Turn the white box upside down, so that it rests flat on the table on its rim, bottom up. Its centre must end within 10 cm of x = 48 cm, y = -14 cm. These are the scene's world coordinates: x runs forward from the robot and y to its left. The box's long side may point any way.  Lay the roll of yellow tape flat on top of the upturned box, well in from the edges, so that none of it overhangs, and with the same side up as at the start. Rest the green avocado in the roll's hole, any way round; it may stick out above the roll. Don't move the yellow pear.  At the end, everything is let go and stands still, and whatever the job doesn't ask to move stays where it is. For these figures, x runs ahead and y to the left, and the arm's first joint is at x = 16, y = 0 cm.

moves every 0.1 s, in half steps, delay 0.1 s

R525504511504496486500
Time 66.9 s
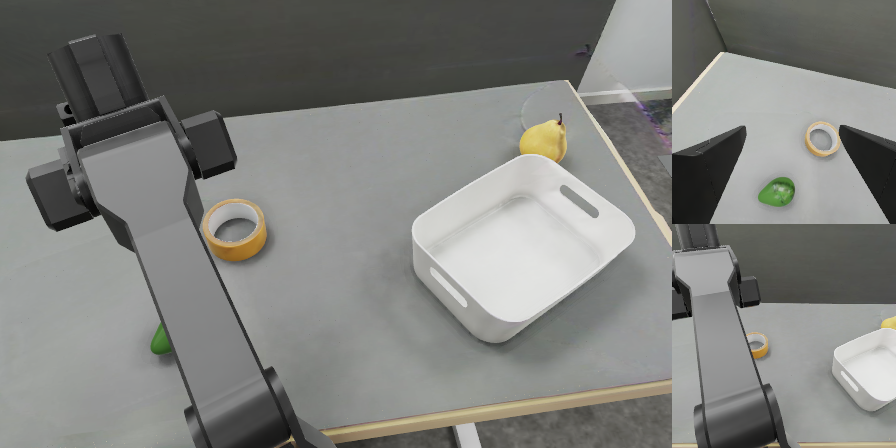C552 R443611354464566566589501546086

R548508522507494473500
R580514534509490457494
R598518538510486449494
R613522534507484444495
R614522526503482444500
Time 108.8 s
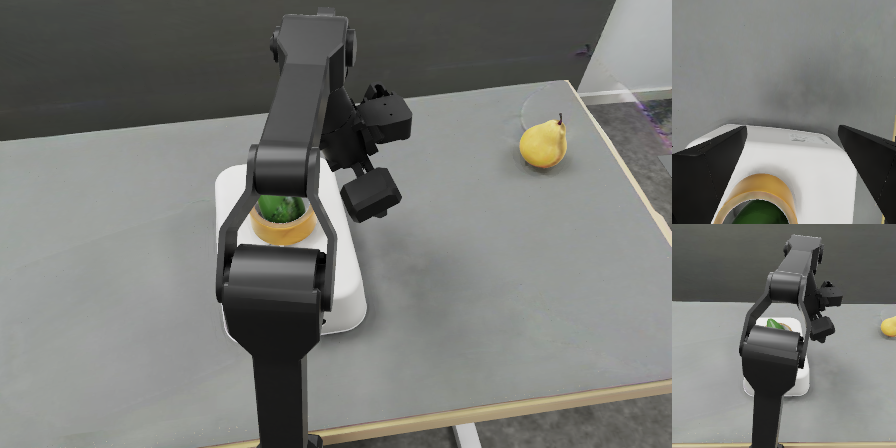C552 R510639368536593507530496405085

done
